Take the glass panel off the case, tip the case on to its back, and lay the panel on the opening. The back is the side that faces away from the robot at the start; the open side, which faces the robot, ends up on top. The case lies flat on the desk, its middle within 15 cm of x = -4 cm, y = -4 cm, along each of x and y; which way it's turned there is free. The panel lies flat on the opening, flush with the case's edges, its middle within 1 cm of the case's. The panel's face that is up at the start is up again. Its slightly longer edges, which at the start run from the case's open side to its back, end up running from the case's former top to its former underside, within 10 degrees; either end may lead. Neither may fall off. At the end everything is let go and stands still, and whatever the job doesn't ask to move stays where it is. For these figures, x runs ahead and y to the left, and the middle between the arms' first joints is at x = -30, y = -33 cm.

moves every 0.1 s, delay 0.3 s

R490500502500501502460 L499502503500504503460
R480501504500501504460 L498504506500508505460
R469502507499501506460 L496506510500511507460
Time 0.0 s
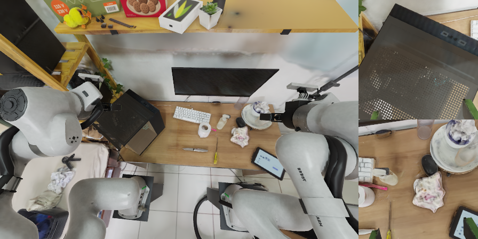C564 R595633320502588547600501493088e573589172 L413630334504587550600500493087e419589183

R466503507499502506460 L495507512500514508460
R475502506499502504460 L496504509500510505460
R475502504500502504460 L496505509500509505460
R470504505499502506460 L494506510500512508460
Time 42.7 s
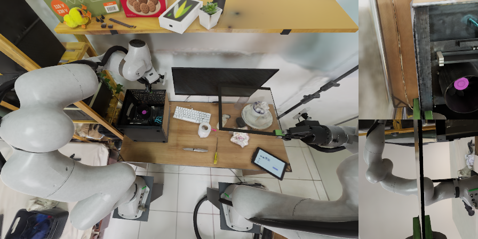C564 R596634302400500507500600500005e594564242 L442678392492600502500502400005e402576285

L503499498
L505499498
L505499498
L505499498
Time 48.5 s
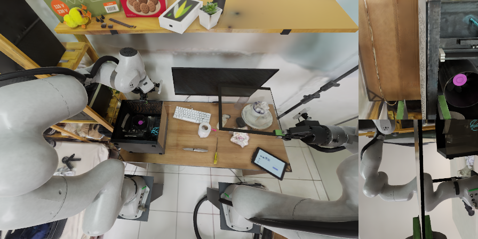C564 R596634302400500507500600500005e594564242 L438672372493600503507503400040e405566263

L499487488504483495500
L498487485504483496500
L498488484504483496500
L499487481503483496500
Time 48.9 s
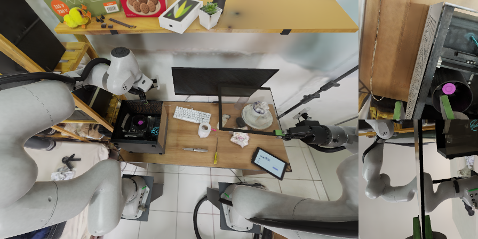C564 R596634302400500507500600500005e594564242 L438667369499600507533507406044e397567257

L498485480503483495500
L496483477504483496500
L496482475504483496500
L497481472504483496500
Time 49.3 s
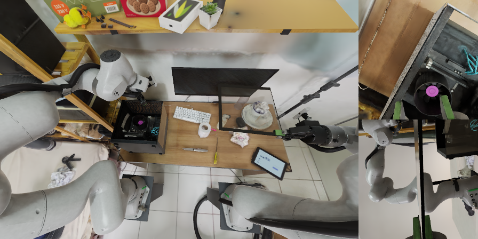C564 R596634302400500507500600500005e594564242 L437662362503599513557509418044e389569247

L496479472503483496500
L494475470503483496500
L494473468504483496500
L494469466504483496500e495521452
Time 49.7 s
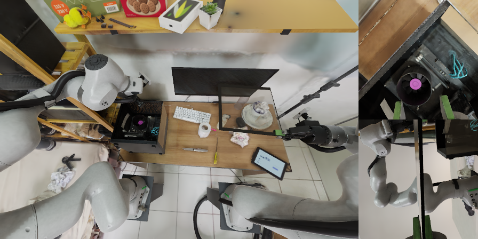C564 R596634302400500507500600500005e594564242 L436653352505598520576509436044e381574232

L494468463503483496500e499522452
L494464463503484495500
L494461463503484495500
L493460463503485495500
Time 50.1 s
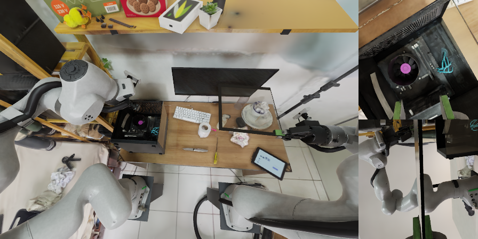C564 R596634302400500507500600500005e594564242 L433641339505596527591507459044e377582214

L493459464502486496500
L495464470501488497500
L495468474501490498500e512508482
L499484487500495498500e509502490
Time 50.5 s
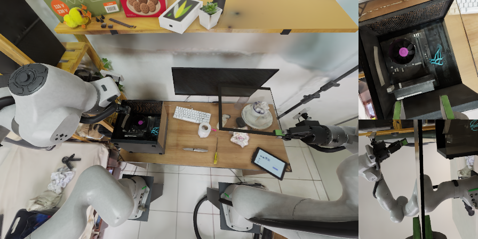C564 R596634302400500507500600500005e594564242 L430624324504594534598502482044e378592198

L500496495
L502504501
L503501501
hold
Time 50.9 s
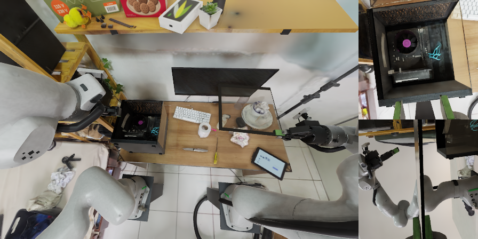C564 R596634302400500507500600500005e594564242 L428613316502593536600500494044e381596191

hold
hold
hold
hold
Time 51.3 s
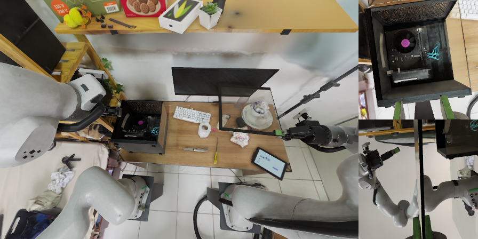C564 R596634302400500507500600500005e593564242 L429614316503593536600499494044e381596191

hold
R486500502500499501495
R472500503500498501495
R461501505501498500495
R463501504501499499495
R465500504501499500495
R478501503
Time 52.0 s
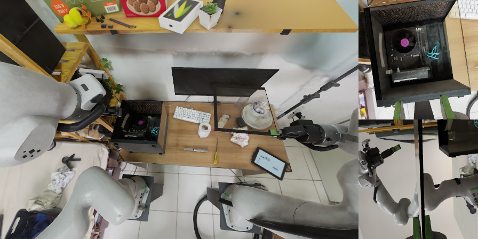C564 R589634303400499504499600500005e592563239 L429614316503594535600499494044e381596191

R477501504
R473501504500500500495
R461500503
R474502502
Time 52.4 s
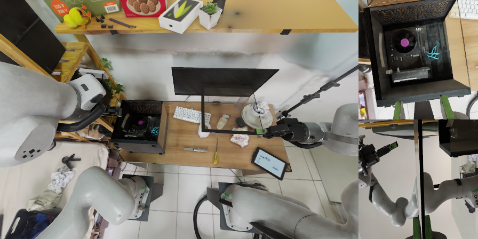C564 R576635304400499502499600502005e589562231 L429614316503594535600499494044e381596191

R479502503500500500495
R474501503
R461502503501498500495
R474502502
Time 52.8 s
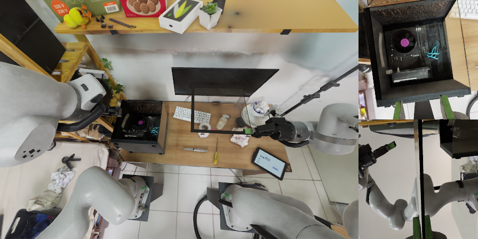C564 R565635304400499500499600502005e586562226 L429614316503594535600499494044e381596191

R479501502
R474501503
R461503501501499500495
R475503501
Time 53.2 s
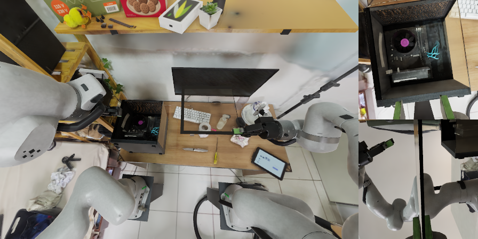C564 R553636305400499498499600503005e585563222 L429614316503594535600499494044e381596191

R479502503
R474503502500501500495
R461504499501499500495
R475504500
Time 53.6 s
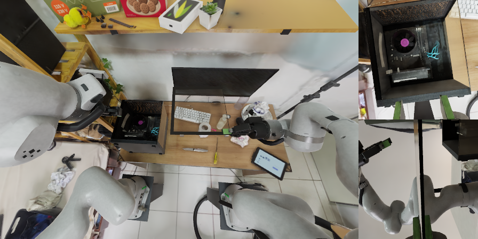C564 R542637305400499496499600504005e584563219 L429614316503594535600499494044e381596191

R480502503
R474503502
R461506499501499500495
R475505499
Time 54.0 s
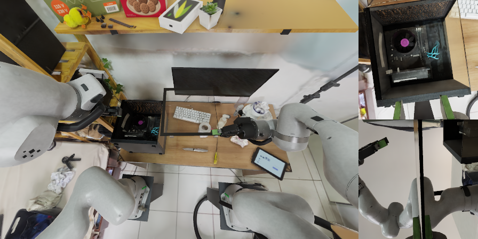C564 R531638305400499495499600504005e583563218 L429614316503594535600499494044e381596191

R480503502
R475504501
R461507497
R475506498
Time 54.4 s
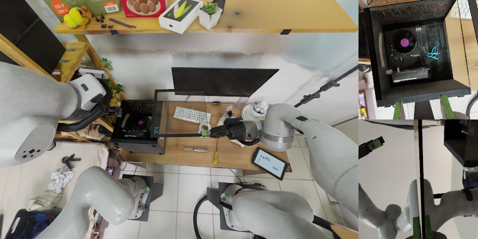C564 R519640304400499494498600505005e582563218 L429614316503594535600499494044e381596191

R480504501501500500495
R476505501
R462509498
R475507499
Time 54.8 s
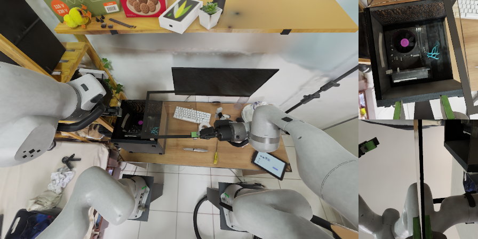C564 R508642303400499494498600505005e582563219 L429614316503594535600499494044e381596191

R480504500
R476505500
R463510496
R476509497
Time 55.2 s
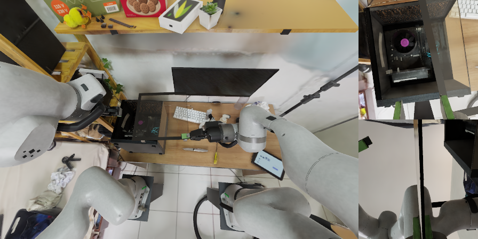C564 R496645302400499493498600505005e580562223 L429614316503594535600499494044e381596191

R480507501501501500495
R476507499
R463512494
R476509496
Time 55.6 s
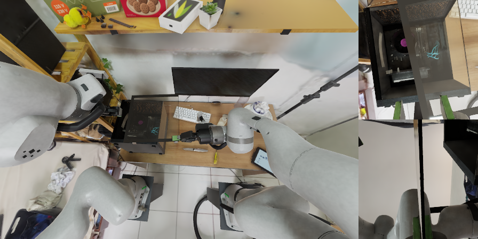C564 R485647301400498493498600505005e578562227 L429614316503594535600499494044e381596191

R481508500501502500495
R478510498502503500495
R465516491
R477511494
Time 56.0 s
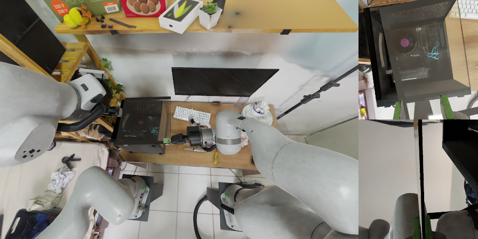C564 R475651299400498493498600506005e574562233 L429614316503594535600499494044e381596191

R485508500501502500495
R487509499501503500495
R481513493
R483511494500501499495
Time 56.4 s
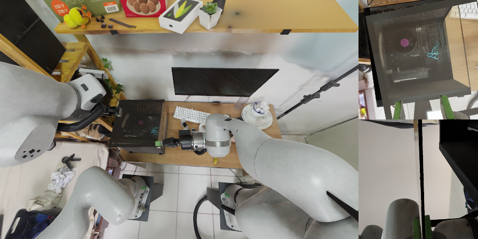C564 R464655296400498494498600507005e570562238 L429614316503594535600499494044e381596191

R492505501
R495506500501502499495
R495508497
R494509498500502499495
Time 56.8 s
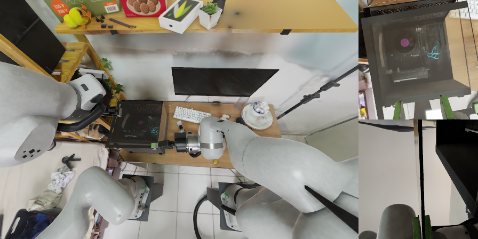C564 R458659295400498497498600507005e567563242 L429614316503594535600499494044e381596191

R495507498500502500495
R496506499
R496506498501502500495
R497506499
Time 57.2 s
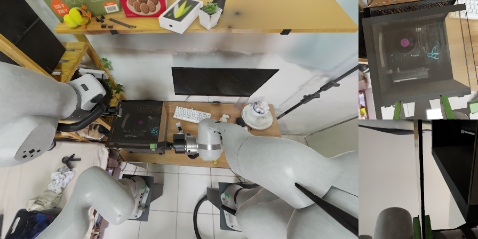C564 R456662294400498499498600507005e565563244 L429614316503594535600499494044e381596191

R498504498
R500502497
hold
hold
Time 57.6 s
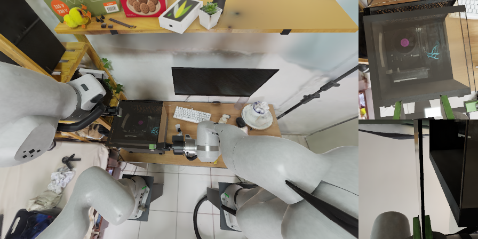C564 R455664294400498502498600507005e563564246 L429614316503594535600499494044e381596191

R500505499
R500510499500499499495
R500514499
R499514500
R500510500501499500495
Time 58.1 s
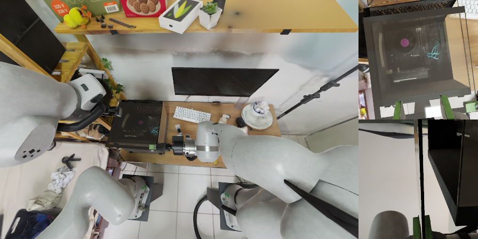C564 R455665294400498502498600508005e563564247 L429614316503594535600499494044e381596191

R500509500
R501506500
R501505500
R501503498500499500539
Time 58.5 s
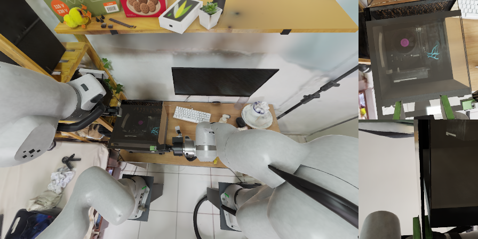C564 R454670294400499501499600508005e560565252 L429614316503594535600499494044e381596191

R501504498500499499539
R501504499500499499536
R502506499499500498527
R502506499499500498518
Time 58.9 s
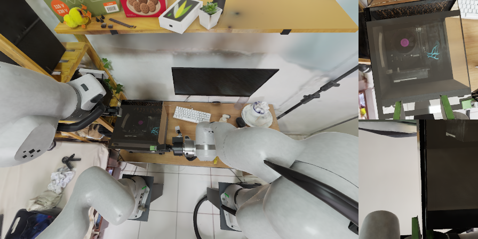C564 R454670294400497500497600508012e559566253 L429614316503594535600499494044e381596191

R502507499499500498510
R501504500
R500502500
hold
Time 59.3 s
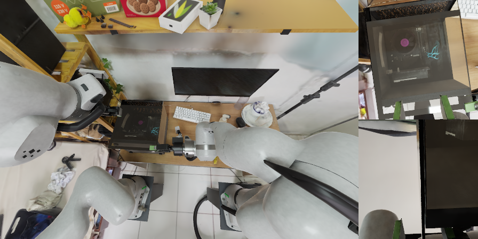C564 R454671294400498500498600508044e559566254 L429614316503594535600499494044e381596191

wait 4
R500500494
R499500487
R499499478
R499498474
R495499483499501492491
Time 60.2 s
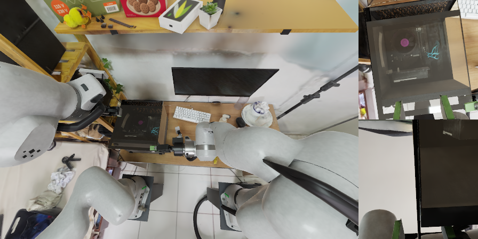C564 R455672293400498500498600508044e559566253 L429614316503594535600499494044e381596191

R491499493498502484491
R486494498498502481477
R486495496498502482483
R487502496497502482469
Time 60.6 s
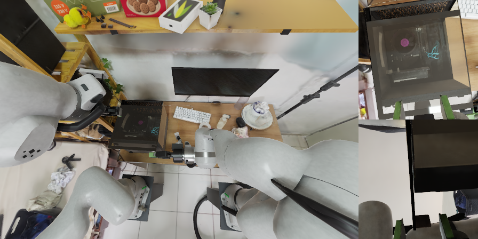C564 R454673285400506501506600507038e561564247 L429614316503594535600499494044e381596191

R485500498497502482478
R483498496498501481486
R483499497498502481500
R480501497497502481500
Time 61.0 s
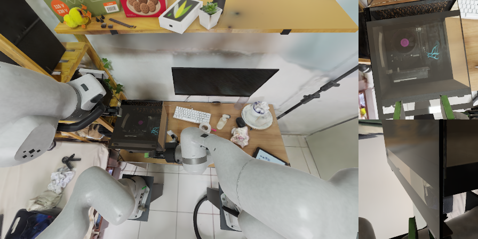C564 R448672285405533503533594503009e566562234 L429614316503594535600499494044e381596191

R478502498497502481500
R475503499498501483500
R476503500498501485500
R482504500498501488500
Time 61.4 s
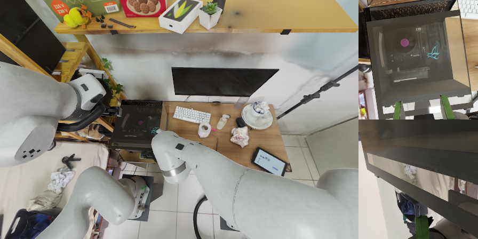C564 R441671284418557504557582500000e563563234 L429614316503594535600499494044e381596191

R486504500498501491500
R488503498499501494500
R490504500499500496500
R492503500499500497500
